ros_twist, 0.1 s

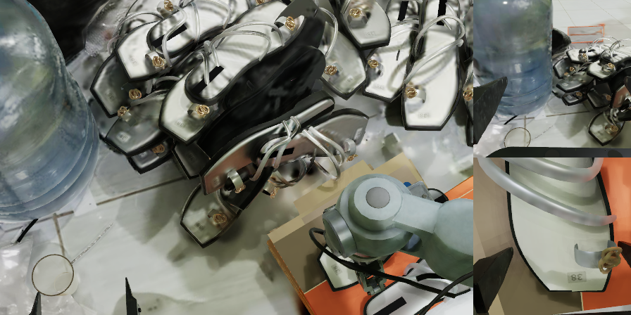R 260 -162 93, 0 -4 -100, -99 -13 0, 96. L 292 202 364, 94 -16 -29, -16 -99 2, 101. Camera 114 73 1185, 31 -11 -94, -32 -95 0

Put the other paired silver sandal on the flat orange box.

right_twist: {linear: {x: 0.000, y: 0.000, z: 0.000}, angular: {x: 0.00, y: 0.00, z: 0.00}}
right_gripper: {position: 0.101}
left_twist: {linear: {x: 0.000, y: 0.000, z: 0.000}, angular: {x: 0.00, y: 0.00, z: 0.00}}
left_gripper: {position: 0.101}
